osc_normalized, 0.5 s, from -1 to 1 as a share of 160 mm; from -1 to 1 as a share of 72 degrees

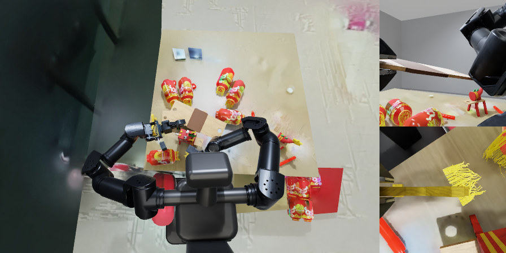R 192 -36 95, 0 1 -100, 81 -59 0, 20. L 399 88 328, 26 -96 -1, 0 1 -100, 13. Camera 32 51 1326, 32 0 -95, -3 -100 -1

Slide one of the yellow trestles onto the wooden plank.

[0.006, 0.007, 0.017, 0.004, 0.000, 0.002, 1.00, 0.000, -0.006, 0.004, -0.004, 0.001, 0.000, 1.00]
